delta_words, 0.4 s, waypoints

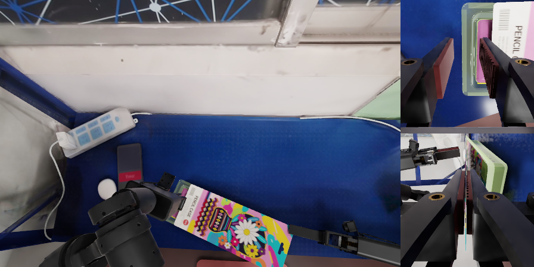R 199 692 -38, -96 14 24, 13 99 -4, 1. L -112 697 49, 6 99 11, 92 -1 -40, 27. Camera 771, -5 95 30, 100 5 0

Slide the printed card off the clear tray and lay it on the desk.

R close 1 L left 4 down 22 away 1 tipnear 2 tipleft 1 close 1
